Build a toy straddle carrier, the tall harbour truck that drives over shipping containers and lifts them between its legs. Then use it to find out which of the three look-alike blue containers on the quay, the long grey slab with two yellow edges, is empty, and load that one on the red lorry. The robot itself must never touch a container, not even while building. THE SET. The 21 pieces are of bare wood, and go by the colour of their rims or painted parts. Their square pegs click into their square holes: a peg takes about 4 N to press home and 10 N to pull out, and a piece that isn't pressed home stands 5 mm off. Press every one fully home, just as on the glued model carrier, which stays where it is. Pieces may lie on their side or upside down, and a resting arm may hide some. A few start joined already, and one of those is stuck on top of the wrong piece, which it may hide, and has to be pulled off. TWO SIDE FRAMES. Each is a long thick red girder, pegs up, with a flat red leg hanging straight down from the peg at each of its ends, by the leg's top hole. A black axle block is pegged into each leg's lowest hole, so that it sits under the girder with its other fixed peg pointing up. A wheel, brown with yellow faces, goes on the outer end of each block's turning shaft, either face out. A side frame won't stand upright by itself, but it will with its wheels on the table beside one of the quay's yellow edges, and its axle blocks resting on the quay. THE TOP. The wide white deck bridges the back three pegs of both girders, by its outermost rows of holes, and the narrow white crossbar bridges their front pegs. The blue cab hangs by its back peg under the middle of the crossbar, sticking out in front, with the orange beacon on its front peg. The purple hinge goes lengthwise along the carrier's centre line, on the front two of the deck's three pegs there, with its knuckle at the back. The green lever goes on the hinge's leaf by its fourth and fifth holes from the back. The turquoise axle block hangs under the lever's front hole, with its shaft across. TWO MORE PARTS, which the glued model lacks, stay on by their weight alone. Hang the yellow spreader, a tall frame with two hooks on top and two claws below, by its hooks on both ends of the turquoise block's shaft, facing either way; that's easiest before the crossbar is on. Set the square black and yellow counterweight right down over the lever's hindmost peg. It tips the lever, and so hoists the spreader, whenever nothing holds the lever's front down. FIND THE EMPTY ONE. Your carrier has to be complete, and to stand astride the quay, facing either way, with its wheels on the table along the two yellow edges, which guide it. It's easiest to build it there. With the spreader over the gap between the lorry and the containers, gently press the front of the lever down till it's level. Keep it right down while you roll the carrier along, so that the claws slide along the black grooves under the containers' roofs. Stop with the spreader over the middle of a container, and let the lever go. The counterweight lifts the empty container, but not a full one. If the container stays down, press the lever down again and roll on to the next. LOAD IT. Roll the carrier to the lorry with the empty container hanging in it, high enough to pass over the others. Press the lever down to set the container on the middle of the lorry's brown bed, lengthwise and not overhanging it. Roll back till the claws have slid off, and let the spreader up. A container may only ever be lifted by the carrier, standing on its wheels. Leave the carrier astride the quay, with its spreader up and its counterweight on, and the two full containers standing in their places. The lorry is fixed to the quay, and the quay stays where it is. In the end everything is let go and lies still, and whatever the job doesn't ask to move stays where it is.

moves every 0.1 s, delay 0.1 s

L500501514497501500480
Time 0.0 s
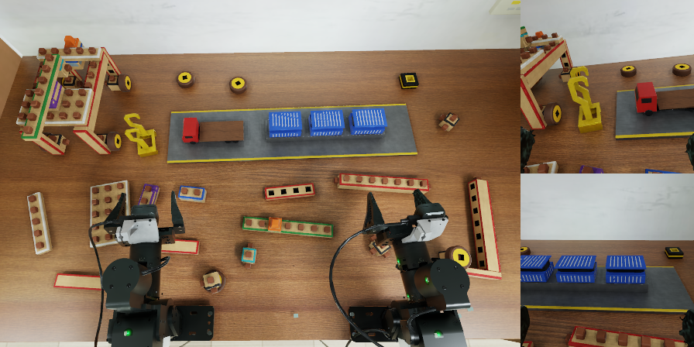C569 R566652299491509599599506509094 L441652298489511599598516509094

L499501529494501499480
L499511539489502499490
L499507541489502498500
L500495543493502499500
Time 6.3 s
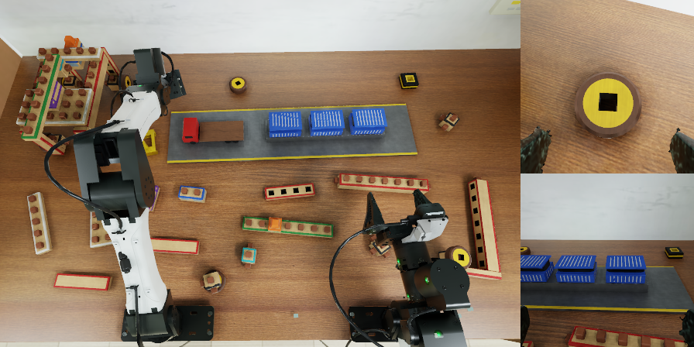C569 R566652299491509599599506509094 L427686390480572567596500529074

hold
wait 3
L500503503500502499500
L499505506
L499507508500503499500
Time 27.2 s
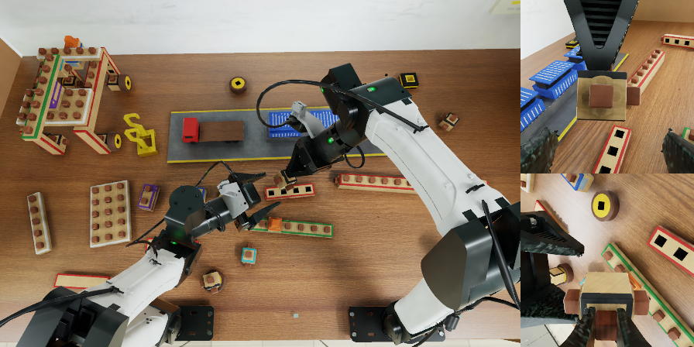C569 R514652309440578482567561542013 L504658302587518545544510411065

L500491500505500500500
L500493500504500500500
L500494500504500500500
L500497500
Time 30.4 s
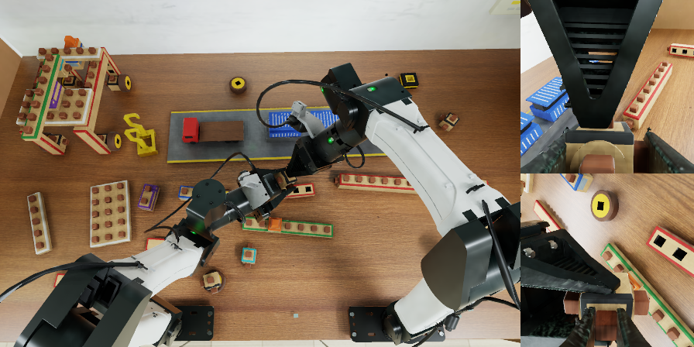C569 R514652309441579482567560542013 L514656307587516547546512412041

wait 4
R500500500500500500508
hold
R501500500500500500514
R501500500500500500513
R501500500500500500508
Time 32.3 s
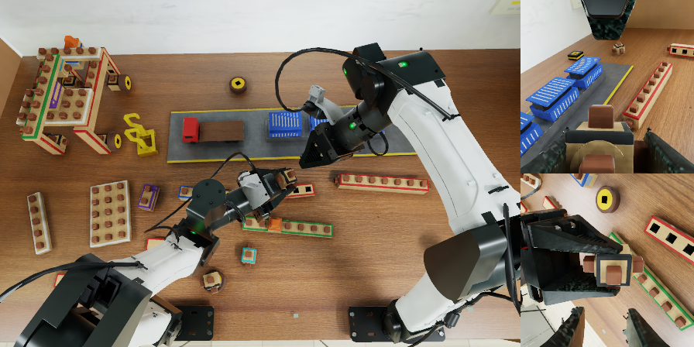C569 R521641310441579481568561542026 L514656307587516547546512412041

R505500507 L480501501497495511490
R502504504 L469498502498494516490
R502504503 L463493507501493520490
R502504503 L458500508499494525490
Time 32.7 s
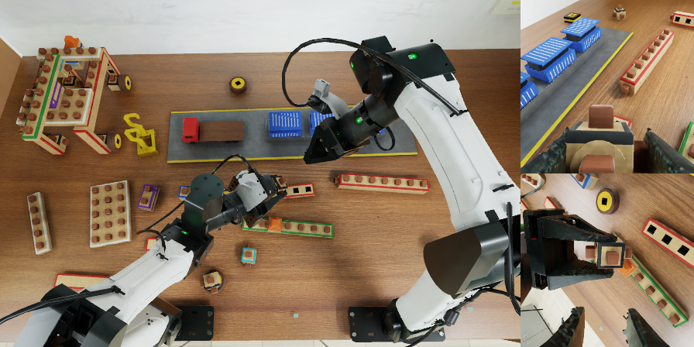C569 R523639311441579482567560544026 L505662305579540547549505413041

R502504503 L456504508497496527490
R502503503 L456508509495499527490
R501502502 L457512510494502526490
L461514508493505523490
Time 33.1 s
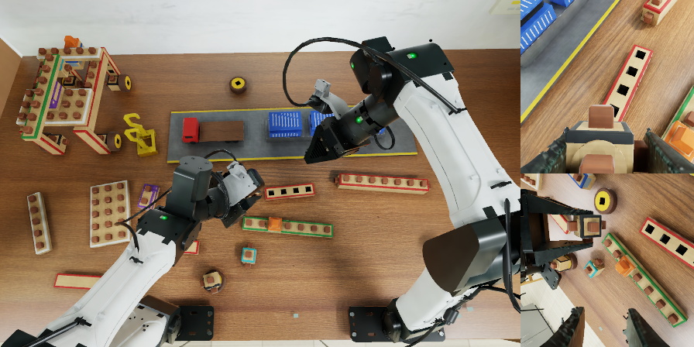C569 R523640312441579482567560543026 L493667304563566541552504414041

L463518506491506521490
L468518505491507517490
L471519505493507513490
L481524502496506508490
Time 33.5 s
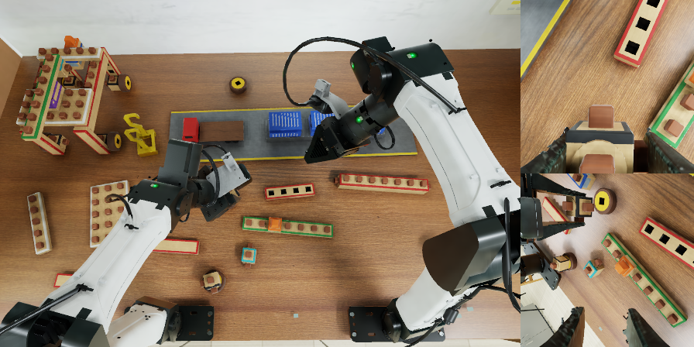C569 R523640312441579482567560543026 L481674305548584526549500413041

L489529497499505505490
L495518499501503502490
L496510497500502501490
L497505496
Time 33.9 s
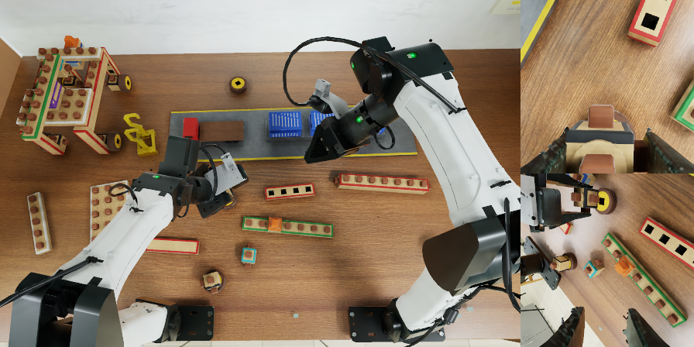C569 R523640312441579482567560543026 L478679307544586524546502411041

L497505496
L497505496
L497505496
L497505496
L497505496
L497505496
L498504495
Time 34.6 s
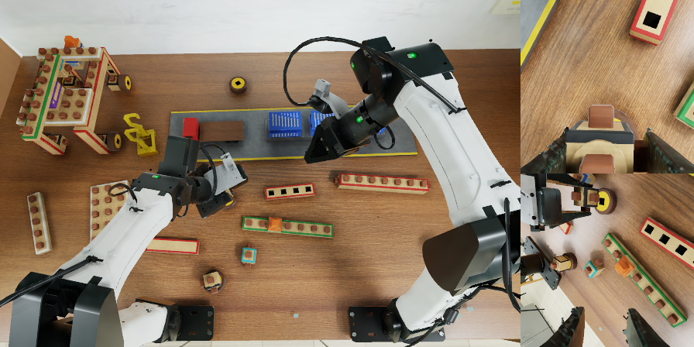C569 R523640312441579482567560543026 L478679307544586525545502411041

L499503496
L500502498
hold
hold
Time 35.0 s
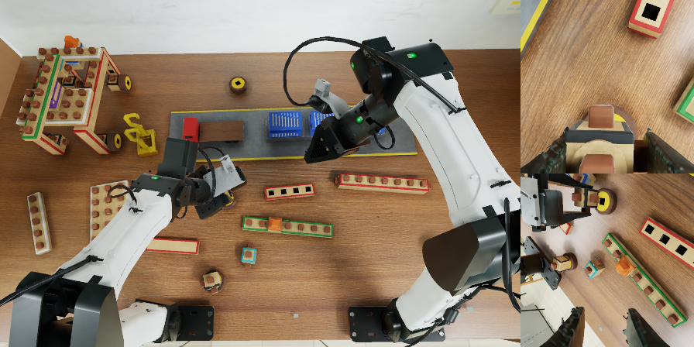C569 R523640312441578482567561543026 L477680306544587524545502411041

hold
hold
hold
hold
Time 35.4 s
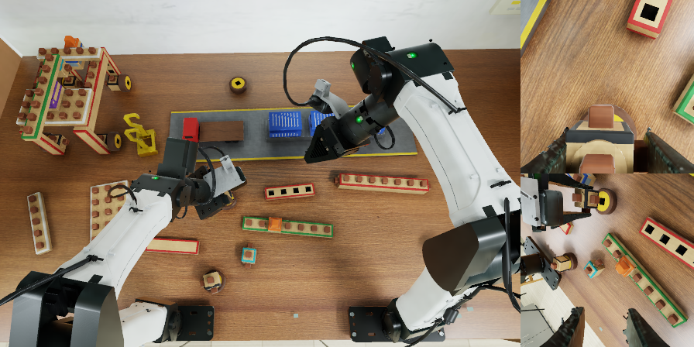C569 R523640312441578482567561543026 L477680306544586524545502411041

L501500497499501499490
L502501495498501499490
L502501496
L501502498
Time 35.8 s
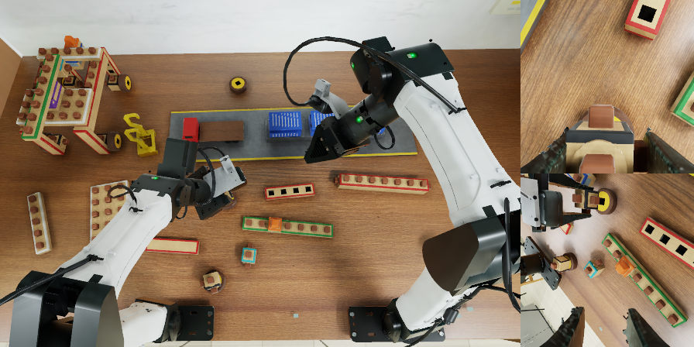C569 R523640312441578482567561543026 L478680306545586523544501410041

L501503498
L500503498
L500502499
L501502500
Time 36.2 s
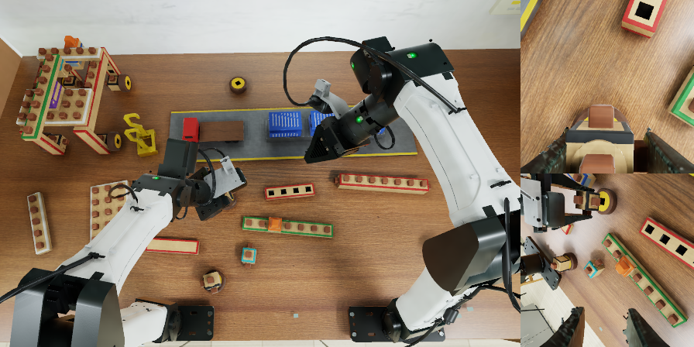C569 R523640312441578482567561543026 L478681305545586522544499410041

hold
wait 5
L499501500500501501490
L498502500
L498503500500501502490
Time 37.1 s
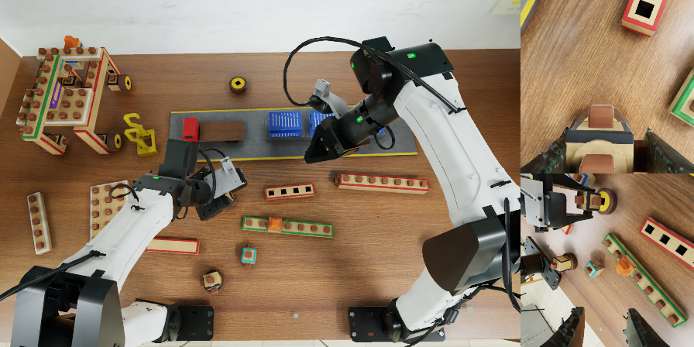C569 R523640312441578482567561543026 L478682305545586521544499410041

L499503501
L499503501
L499503501499500502490
L499503500
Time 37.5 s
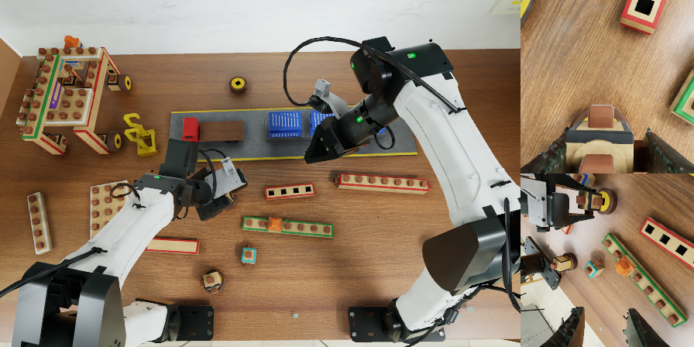C569 R523640312441578482567561543026 L478682305545587521543499410041

L498503501
L498502502
L498502501
L499502502
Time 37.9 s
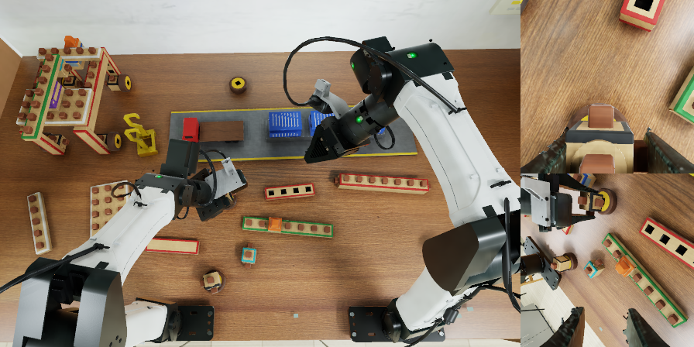C569 R523640312441578482567561543026 L478683305545587520543498410041

L499502501
L498502501499500502490
L498503500
L499503501
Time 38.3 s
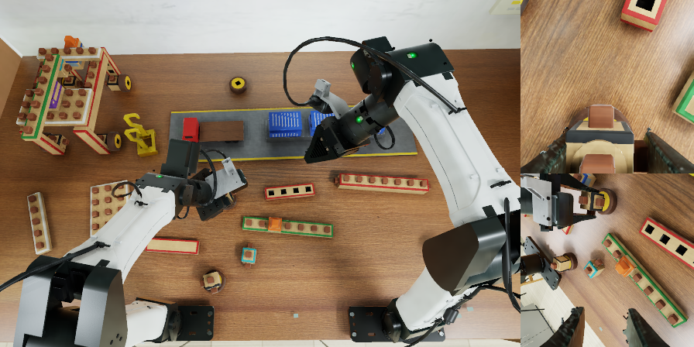C569 R523640312441578482567561543026 L478684305545587519543498410041

L499502501
L498502501
L498502501
L498502501
L498502501
L498502501
L498502501
L498502501
L498502501
L498502501
L498502501
L498502501
L499502500
L499502500
L498502500
L498502500
L497509497498499502490
L496517494496499504490
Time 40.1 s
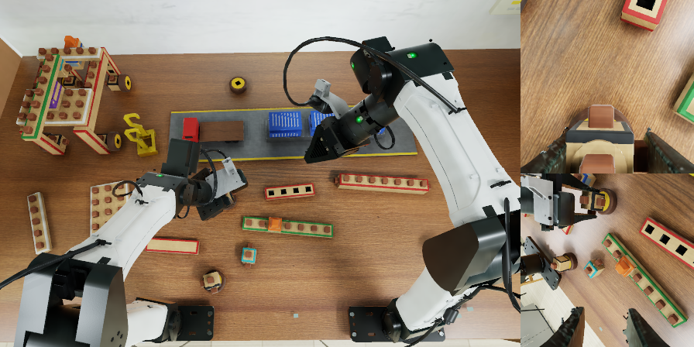C569 R523640312441578482567561543026 L478684306545587519543498410042

L493522489494498505490
L490527485492498507490
L488528483491498508490
L487529481490497509490
L487528482491497508490
L487528482491497508490
L487528482491498508490
L487528481491498508490
L491521487494498506490
L495514493497499504490
L498509496498499502490
L500506498499500500490
L500508498
L499508497
L499508497
L499508497
L499508497
L499509497
L499509497
L499508497
L499509497
L499508497
L499508497
L499508497
L499509497
L496515494496499503490
L494521492494498505490
L491526487492498507490
L487531483490497509490
L485532480490497510490
L483536477488497511490
L483535477488497511490
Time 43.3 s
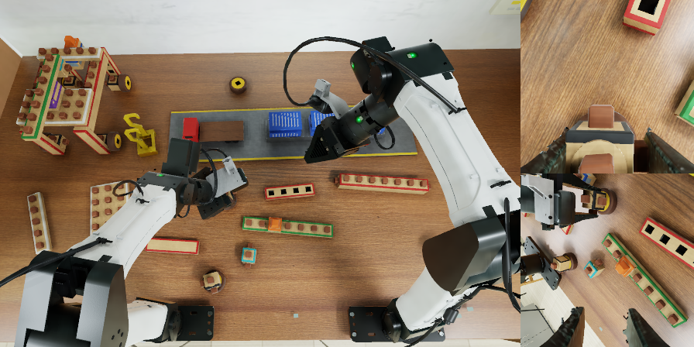C569 R523640312441578482567561543026 L478684306546586520542498409042

L484535478489497511490
L484535478489497511490
L484535477488497511490
L489526485492498508490
L494517493496499505490
L497511497498499503490
L501505500500500500490
L501506500
L500509499
L500510498
L499510497497499502490
L499509497497499502490
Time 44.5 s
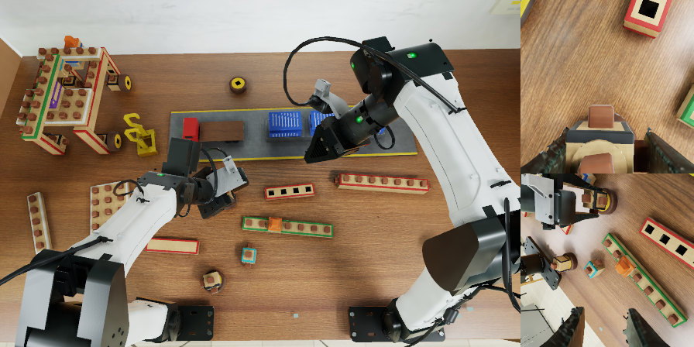C569 R523640312441578482567561543026 L479684307547586520542498409042

L498509498498499502490
L499509498498499502490
L499510497497499502490
L498509497497499502490
L498509498498499502490
L499509498498499502490
L499509497497499502490
L498509497498499502490
L499498498498500501490
L500488498499500500490
L500481499
L500476501
L501476505505499499490
L501477509508499498490
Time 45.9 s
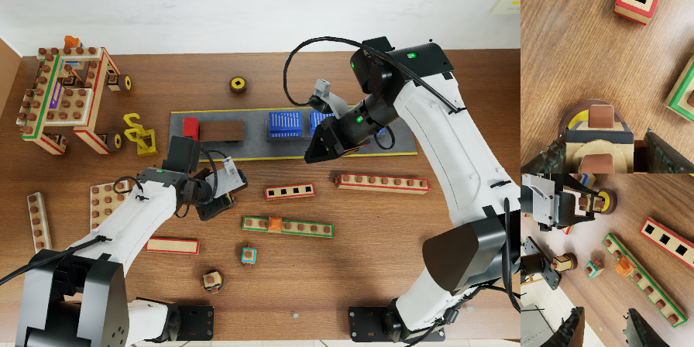C569 R523640312441578482567561543026 L477684304544589515543494410042

L501478509508499498490
L501481507507499498490
L502484506507499497490
L503487506506500497490
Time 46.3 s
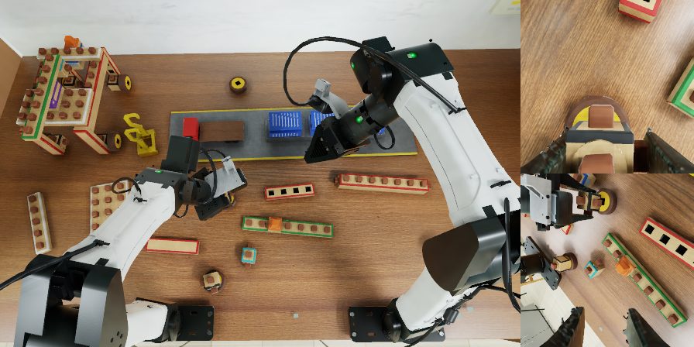C569 R523640312441578482567561543026 L477683305542589517543496410042

L503489504505500497490
L503491502504500497490
L503491502504500497490
L503492500503500497490
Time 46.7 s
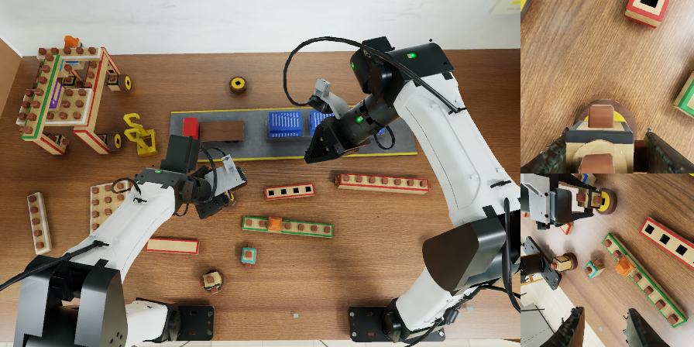C569 R523640312441578482567561543026 L477683306542589519543498410042

L502492499503500497490
L503492499503500497490
L503491499503500497490
L503491500503500497490
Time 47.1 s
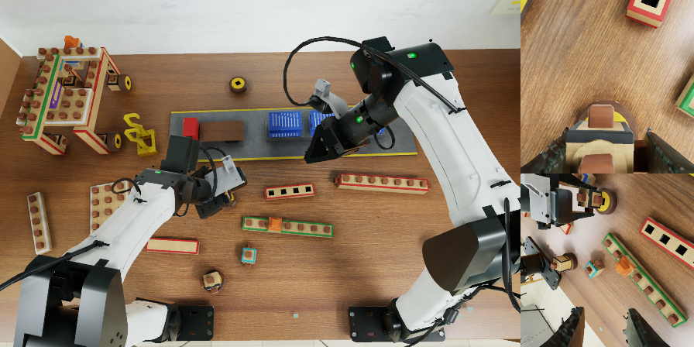C569 R523640312441578482567561543026 L477683306543588519543499410042

L503491500502500497490
L503492500502500497490
L502495500
L502497499
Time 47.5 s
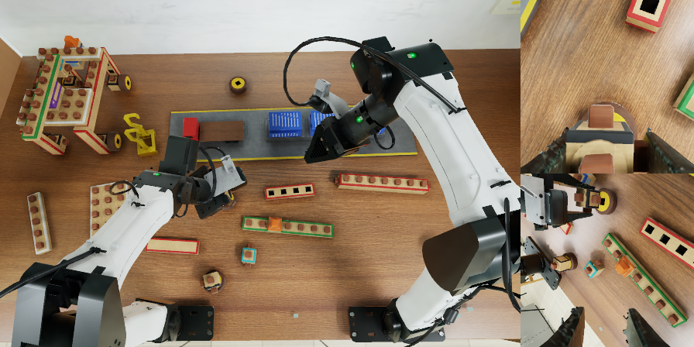C569 R523640312441578482567561543026 L477681306544587521543500410042

hold
hold
hold
hold
